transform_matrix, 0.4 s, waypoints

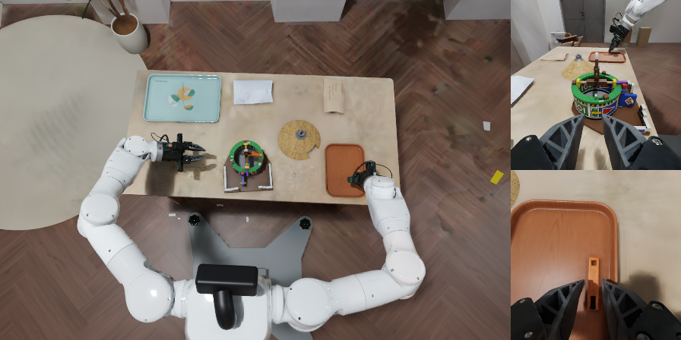R 475 -476 33, 51 4 -86, 7 -100 0, 20. L 498 170 152, 11 -90 -42, -99 -12 0, 19. Camera 112 -71 1398, 26 2 -97, 5 -100 -1
right matrix: 0.860 0.068 0.506 0.475 0.057 -0.998 0.036 -0.476 0.507 -0.002 -0.862 0.033; gripper: 0.020
left matrix: 0.047 -0.993 0.109 0.498 -0.421 -0.119 -0.899 0.170 0.906 -0.003 -0.424 0.152; gripper: 0.019

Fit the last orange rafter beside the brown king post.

right matrix: 0.862 0.070 0.501 0.483 0.059 -0.998 0.038 -0.475 0.503 -0.003 -0.864 0.017; gripper: 0.021
left gripper: 0.020
